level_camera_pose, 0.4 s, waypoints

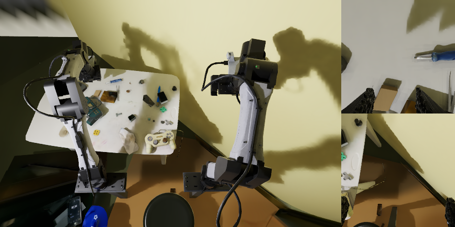R 215 550 417, -4 88 47, 100 3 2, 94. L -378 782 641, -2 95 31, 98 -4 19, 42. Camera 862, 2 87 49, 100 -3 0
R554638354496588547600503502094 L405696410498595531598496519042

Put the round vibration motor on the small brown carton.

L445690418494591541597495523042
